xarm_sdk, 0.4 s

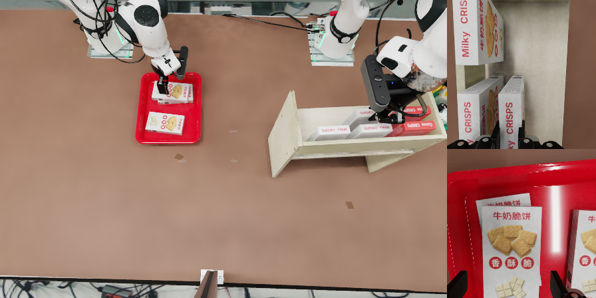R 273 -208 99, 1 0 -100, 100 -7 1, 89. L 544 414 407, 2 0 -100, -100 -8 -2, 22. Camera 866 21 1045, -32 0 -95, -2 100 1
right.set_servo_cartesian([273.0, -208.0, 99.4, 179.5, 0.2, 85.8])
right.set_gripper_position(849)
left.set_servo_cartesian([544.4, 413.6, 407.3, -179.0, -0.3, -85.5])
left.set_gripper_position(210)

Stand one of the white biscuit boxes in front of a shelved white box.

right.set_servo_cartesian([274.2, -205.0, 97.7, 179.9, 0.1, 85.7])
right.set_gripper_position(850)
left.set_servo_cartesian([543.5, 414.1, 403.6, -178.7, -0.8, -87.6])
left.set_gripper_position(201)
